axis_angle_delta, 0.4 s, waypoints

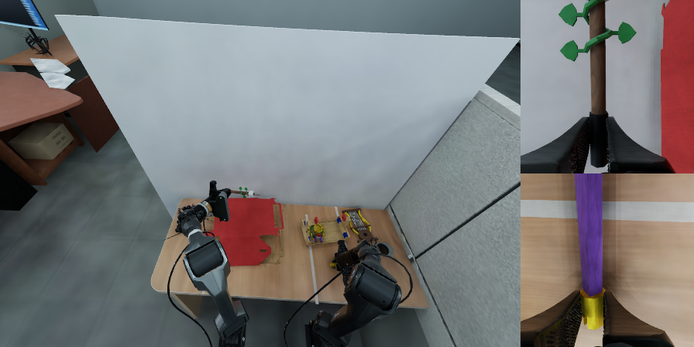R 244 -241 18, 15 15 -98, -99 -3 -16, 19. L 445 246 199, 85 -43 -29, -39 -15 -91, 15. Camera -120 79 924, 69 3 -72, 8 -100 3

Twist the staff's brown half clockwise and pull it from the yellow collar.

right position: 0.0 0.0 0.0; rotation: 0.52 -0.39 0.76 0.3; gripper: 0.6
left position: 0.2 0.2 0.0; rotation: -0.84 -0.02 -0.54 1.6; gripper: 0.0
